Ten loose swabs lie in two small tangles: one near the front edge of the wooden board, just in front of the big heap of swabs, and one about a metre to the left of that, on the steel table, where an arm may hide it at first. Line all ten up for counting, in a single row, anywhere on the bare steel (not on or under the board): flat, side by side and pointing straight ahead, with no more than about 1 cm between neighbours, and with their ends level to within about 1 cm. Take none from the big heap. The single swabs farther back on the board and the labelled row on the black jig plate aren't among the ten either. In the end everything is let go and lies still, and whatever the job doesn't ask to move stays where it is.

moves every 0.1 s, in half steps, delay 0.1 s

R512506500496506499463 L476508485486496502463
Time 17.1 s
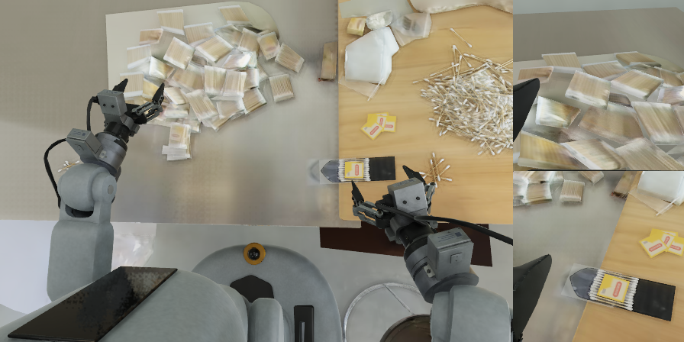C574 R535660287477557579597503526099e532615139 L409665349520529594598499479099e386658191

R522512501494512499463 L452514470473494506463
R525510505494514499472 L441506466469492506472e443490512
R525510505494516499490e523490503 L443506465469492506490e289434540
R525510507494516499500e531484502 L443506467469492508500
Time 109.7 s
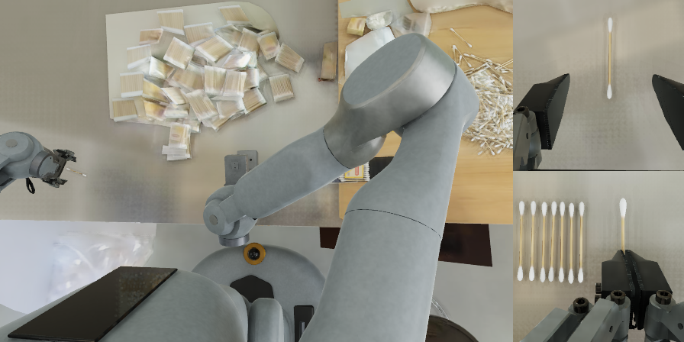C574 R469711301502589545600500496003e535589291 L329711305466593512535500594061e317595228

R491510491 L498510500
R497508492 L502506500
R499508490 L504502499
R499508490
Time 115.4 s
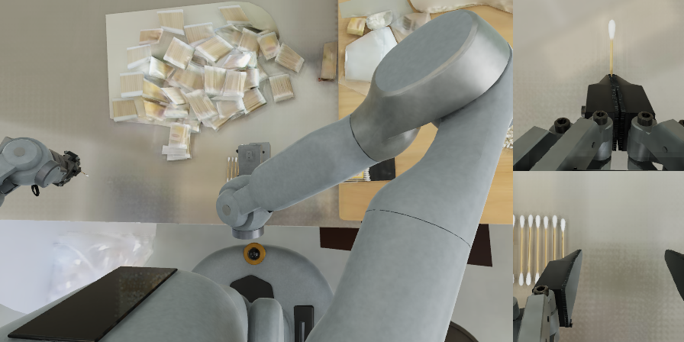C574 R479704302501590543600500496060e544579289 L341707304469593518552501586004e316594227

R565478489 L567486491500532498500
R567480489 L567488491500532498500
R569482491 L568488493500532500500
R569484489500506500500e566482451 L570492493500532500500
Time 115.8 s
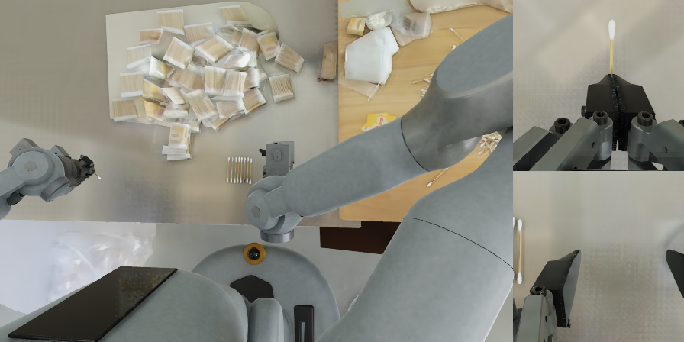C574 R492700301501590543600500496061e556572282 L353704302474593524570501572004e316594227

R569486491500514500500e566492447 L572494494500532498500
R569488489500520500500 L570494493500532498500
R567486491500520500500 L570494497502532500500
R567486491500520500500 L572496494502532500500
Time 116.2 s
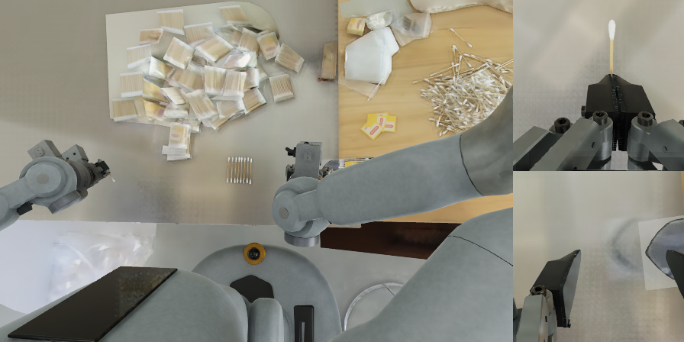C574 R506697299506590543599500486061e569569272 L367703301480593530584501554004e317596229

R570488493500520500500 L572498494500532498500
R569490491500520500500e552496435 L570498495500530498500e509528507
R569490491500520500500e549500431 L568498497500530500500e511532509
R568492493500520500500 L570502493500532500500
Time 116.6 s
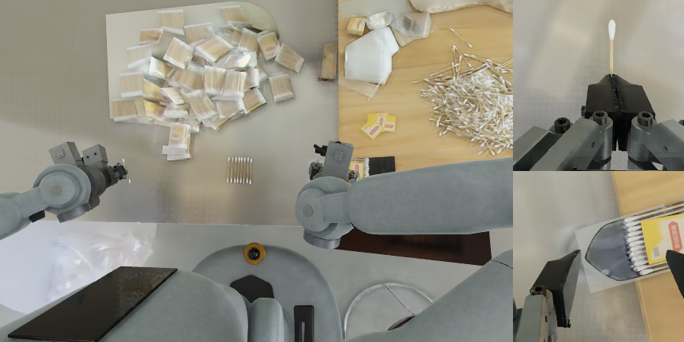C574 R521695297512590541596500472061e578566261 L381702301487593534594500534004e319601231

R568492495500520500500 L568502495500532498500
R570492493500520500500 L568504495500530498500
R572494492502522500500 L568502499500530500500
R572494492502522500500 L570506497500530500500
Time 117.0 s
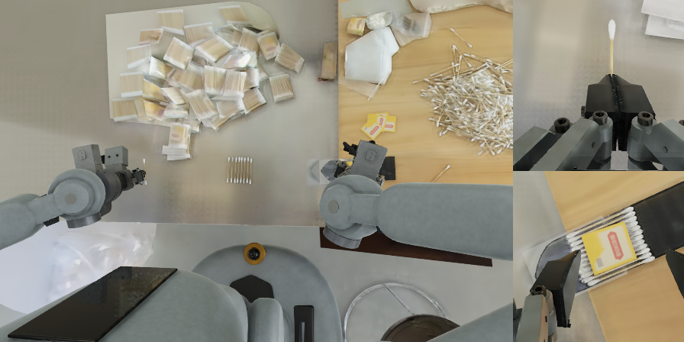C574 R533694296517590539592500460061e585565249 L392703300494593535599500515004e321605234

R572496492500520500500 L568506499500530500500
R572496494500520500500 L566508497500518500500
R574498494500522500500 L565508501
R574498494500522500500 L565512501
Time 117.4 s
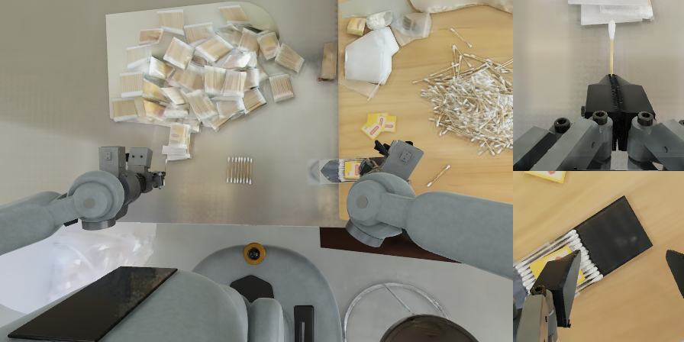C574 R549693294523590536584500445061e591565234 L408704299501593536600501496004e327613240

R574500494500522500500 L563514502e544556524
R574502494502522498500 L561516502e547554522
R574502494502520498500 L560518498
R546502496500512500500e505516459 L534512499
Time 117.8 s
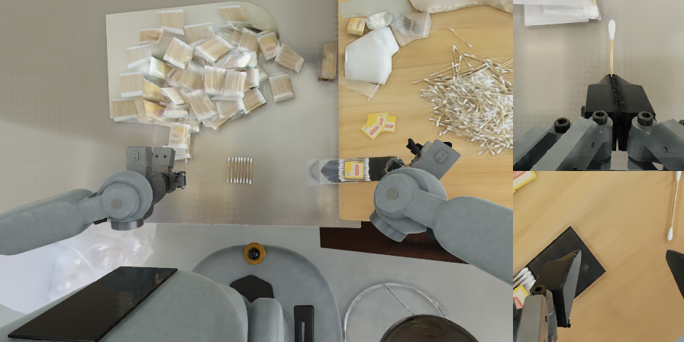C574 R563693292529590532575500433061e593567222 L422706300501593536600500496004e335624246

R542504498500512500500 L528514498
R542506498500512500500 L531516502
R545512488498512498500 L540518499
R529508494500508498500 L520512499
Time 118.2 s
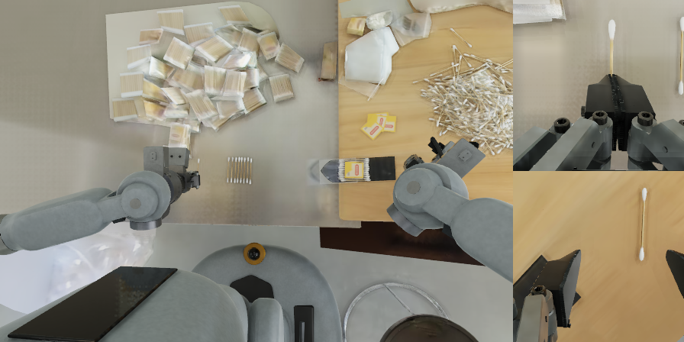C574 R571693292531590530569500427061e594570215 L429709300501593536600500496004e342629249

R518512498 L514512500
R516518496 L516512500e513502518
R515520492 L518512498e513500520
R513520490 L512508502
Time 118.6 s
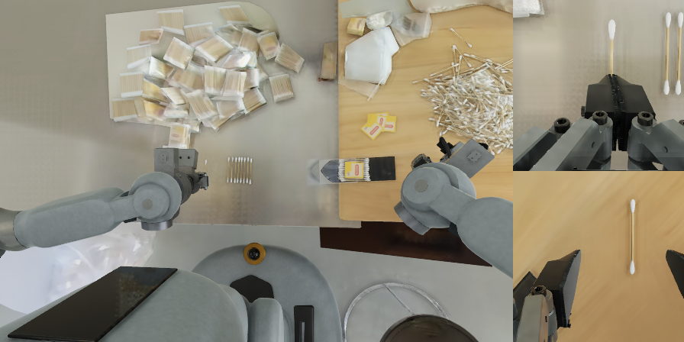C574 R575695292533590530567501426061e594570215 L433711299501593536600500496004e345631252

R511516492 L510506503
R511516490 L510508503
R509516491 L510508503
R509518491498502500500 L510508503
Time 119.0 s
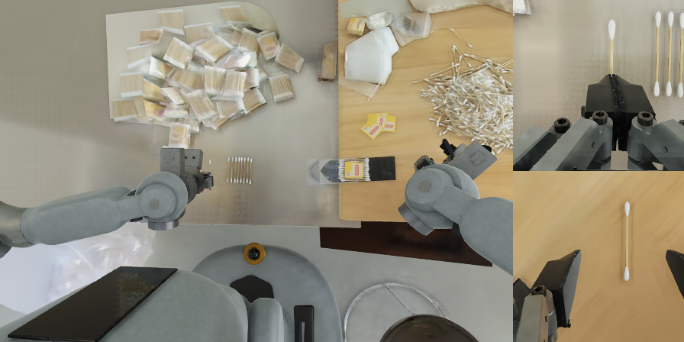C574 R577697292533590530567501425061e594570215 L436712299501593536600500496004e347632254

R507512491 L506504501e504494516
R505508493 Le500490514
R501506494
R501506494
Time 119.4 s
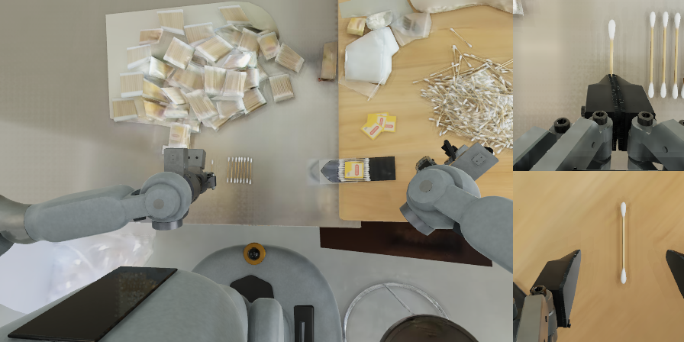C574 R578698292533590530566501425061e594570216 L437713300501593536600501496004e349632256

R499506492
R499506492
R499504496
hold
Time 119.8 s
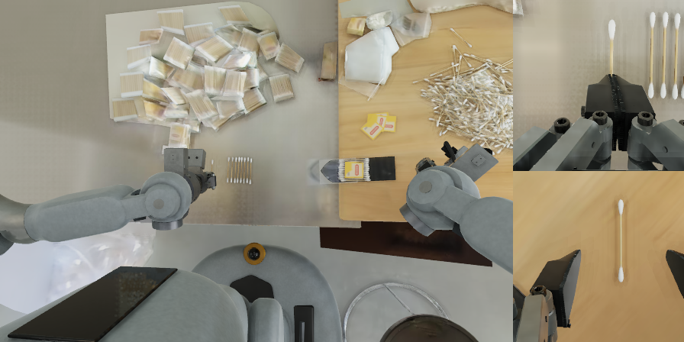C574 R578699291533590529566500425061e594570216 L437713300501593536600501496004e349632256

hold
hold
hold
R507510505500500500460 L513506508
R513522510500500500460 L528510516
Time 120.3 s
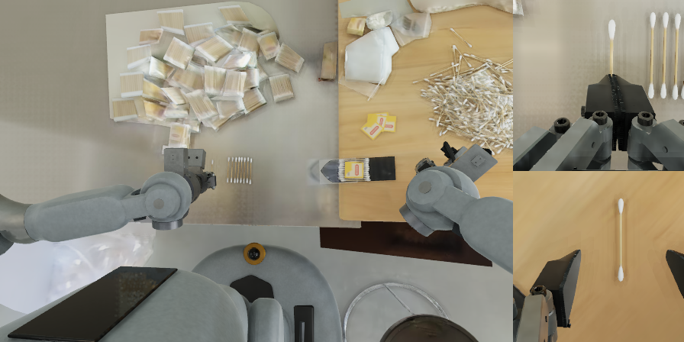C574 R578699291533590529566500425056e594569218 L437713300501593536600501496004e349632256

R515526508500500498460 L530516516
R512526502500500498479 L520520513
R506518499498500500490 L512516511
R504516499 L509514507e510496515
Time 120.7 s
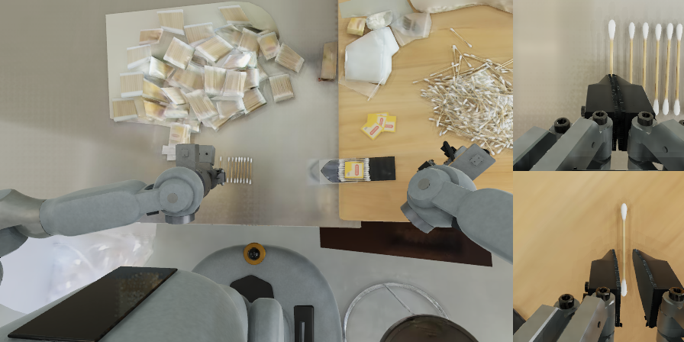C574 R580704292533590529566500425013e593569224 L442716303501593536600500496004e354634258

R502514502 L506514503e506494515
R502512502 L504514503
R502508502 L504512501
R500508502 L504512501
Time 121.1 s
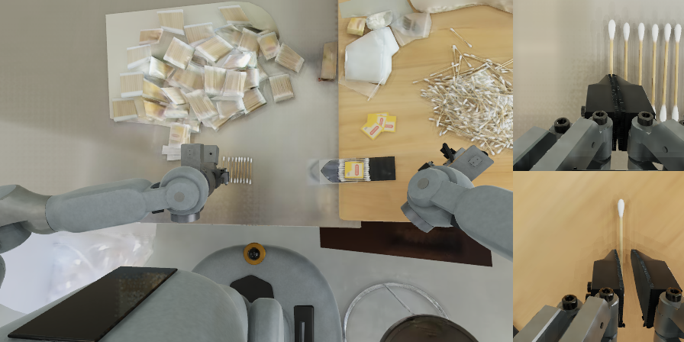C574 R580707292533590528566500425012e593569227 L443719303501593536600501496004e356634260

R500508502 L504512499
R500510502 L504514499
R500506502 L502510498e502492512
L500506498e500492512
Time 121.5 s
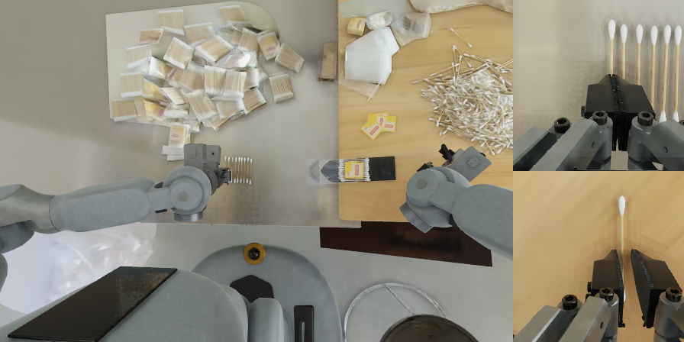C574 R580708292533590529566500425012e592569229 L444721304501593536600500496004e357634261

hold
hold
hold
R500500500500500500493 L500500500500500500505
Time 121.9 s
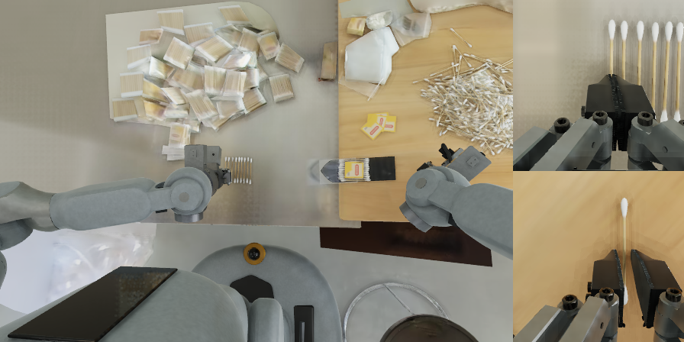C574 R580708293533590529566500425012e592569229 L444721304501593536600501496004e357633262

R500500500500500500493 L500500500500500500505
hold
hold
hold
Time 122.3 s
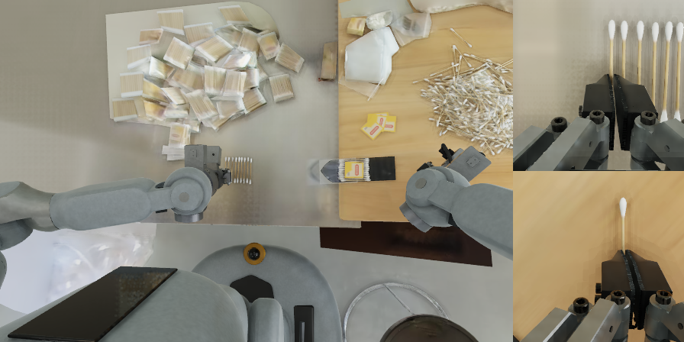C574 R580708293533590529566500425003e592569229 L444721304501593536600501496006e357633262

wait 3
R500484500 L500484500
R500468500 L500468500
R499452506 L502452502
R495446511 L504448501
R495464509 L504466499e494482517
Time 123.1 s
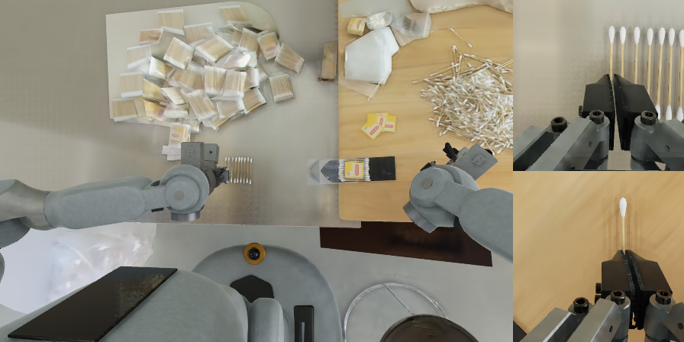C574 R581703291533590527566499425003e593569222 L444715303500593536600501497006e356632263

R495484509 L502486502e498486512
R499494506
R501496506
R501496506
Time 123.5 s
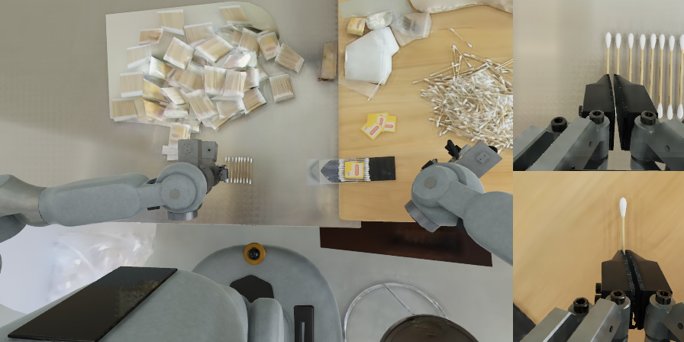C574 R580700292533590528566500425003e594569218 L444712304501593536600501496006e356630265

R501496504
R501498504
hold
hold
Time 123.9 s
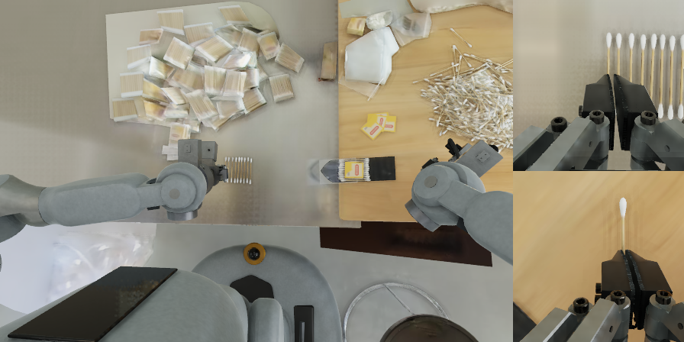C574 R580700292533590529566500425003e594569218 L444712304501593536600501496006e355630265

R472496502500498500500 L487490494502500500540
R444492503500496500500 L474478489502500500540
R424494502500486500500 L468474488504500499540
R423498496498480500500 L469472492504500499540
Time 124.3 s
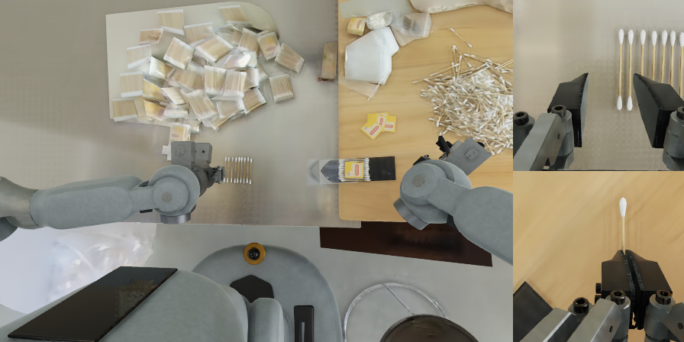C574 R574698294533590531568501426003e593568223 L440710302501593537600501496040e352628263

R425500494498478500500 L467474492504500499540e463468497
R427502496498478500500 L465476493504500499540e463464497
R427504494496476501500 L465478493504500499525
R427504494496476501500 L465478493502500500512
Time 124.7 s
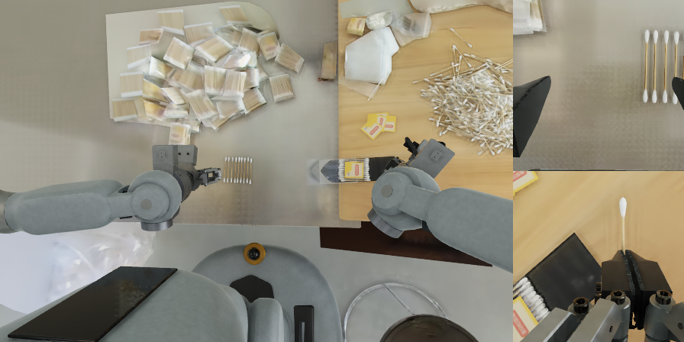C574 R560697295528590535578500437003e591566231 L433705301501592539600501497090e344622261

R427504494498478500500 L465478495504500497500
R425504496498478500500 L465478497
R425506496498478500500 L463480497504500499500
R425506498498478502500e480510547 L463480497
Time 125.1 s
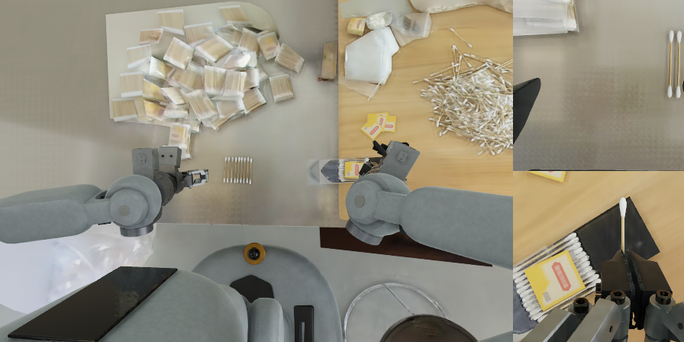C574 R545697296522590538587500450003e588566242 L425701300501591541600500497098e337617257

R427508496498478502500e480514545 L463482497504502499500e467464482
R427508496498478500500 L464482499e469464480
R425508496498476500500 L461484497504500499500
R425508496498476500500 L462484499
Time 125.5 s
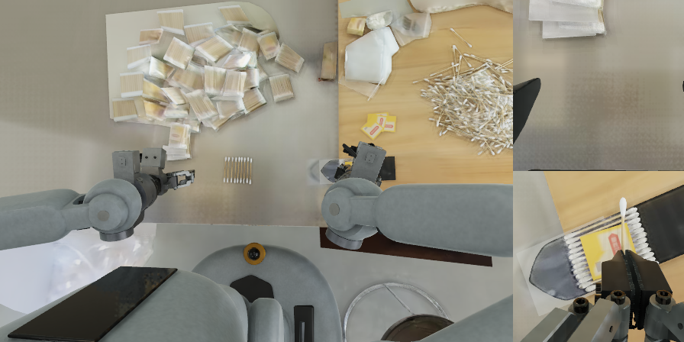C574 R531697297516590541593500464003e583567252 L417698300502590543600500496098e330610252

R427510496498478500500 L461484497504500501500
R427512496498478500500 L460484499
R427514498498478500500e468524545 L461486497504500499500
R427514498498478500500e465526543 L460488499
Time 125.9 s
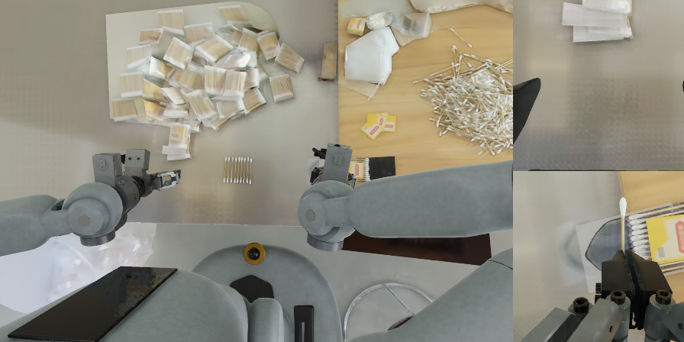C574 R517698297509590543598500480003e576569263 L409695299501589545600500497098e324604245

R427516498498478502500 L459490497502500500500
R427516498500478502500 L458488500504500499500
R429518497498486500500 L458488502
R429520497498492500500 L460490499502500502500
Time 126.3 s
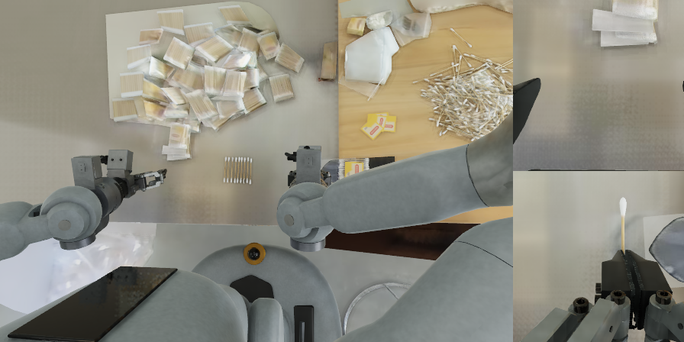C574 R503700298502590544600500494003e569573272 L400693299502588547600500497098e319596237

R427520500 L458492502504502501500
R431524497 L458492500
R429526497e428534548 L455494498502500502500
R431526499e425532544 L458494500504500499500
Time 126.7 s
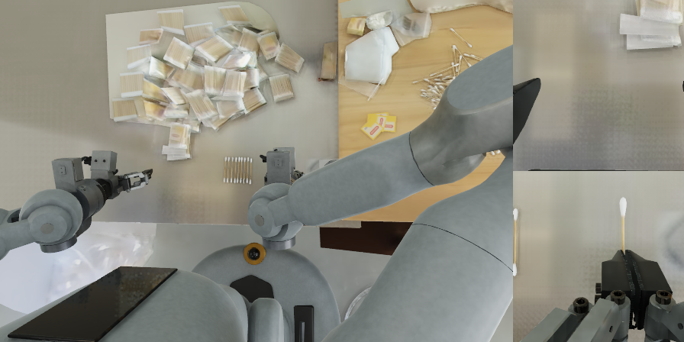C574 R489703299501590544600500497003e558579281 L392691300502587549600500497098e316589230

R457518498 L476498499
R465520497 L476502499
R463524495 L476502499
R455522496 L466502501502498502500
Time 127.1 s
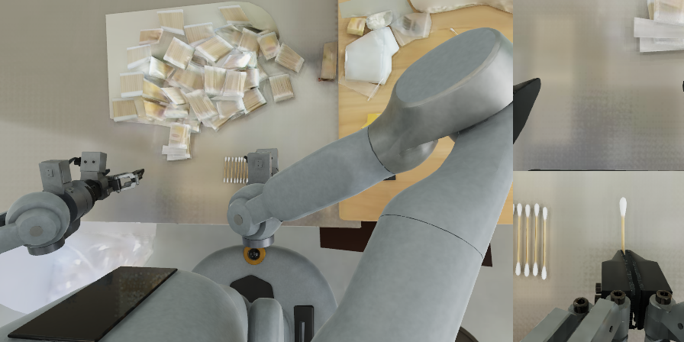C574 R480707299501590544600500497003e548583287 L387690300503586551600499496098e314584224

R475514495e466508515 L480502501
R481514494e468504514 L486504498
R482514498 L486502500
R480512505 L482504500
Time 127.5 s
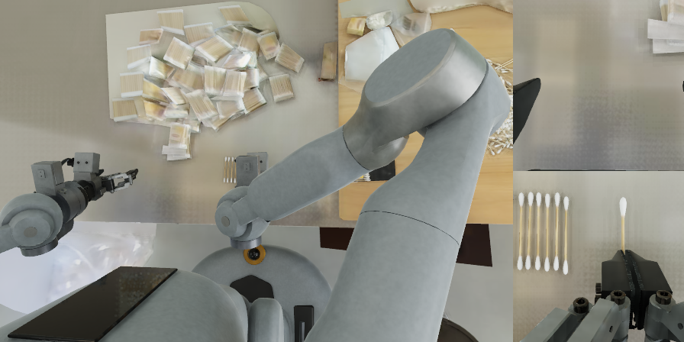C574 R475709298501590543600500497003e541586289 L383690300502586552600499497098e314582222

R484512498 L486504500
R485514492 L488504500502500502500
R487514492 L490504499
R487514492 L490504497
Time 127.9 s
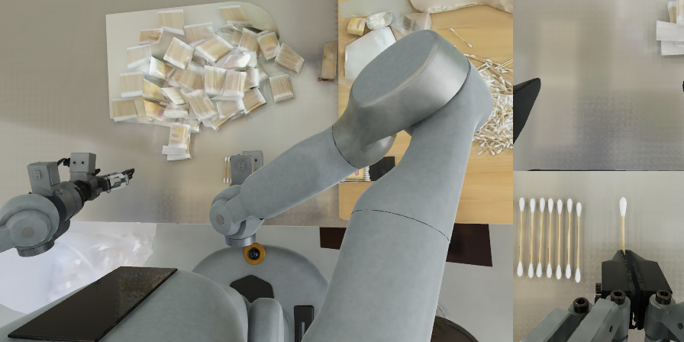C574 R472711300501590544600500497003e538587290 L381690300502585553600500497098e313580220

R487512492 L488502500
R489510493 L490502499
R493508493 L494502499
R497506492e490502503 L496502499
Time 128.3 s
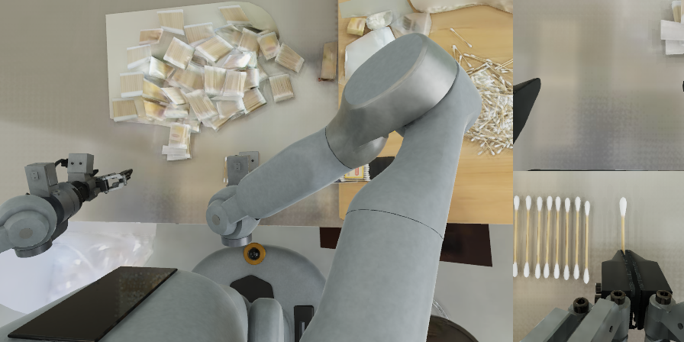C574 R470712300501590544600500497003e536589291 L379690300502585553600500497098e313580219

R497506492e490500503
R497504494
hold
hold
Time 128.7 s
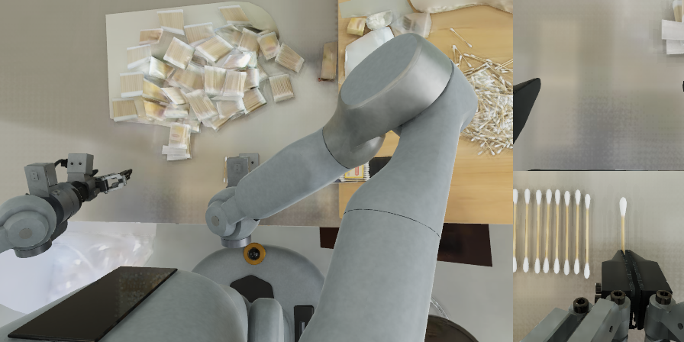C574 R469713299501590543600500497003e535589291 L379690300502585553600500497098e313580219

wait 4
R493506509
R485512520
R483520520
R485524510
R492520501
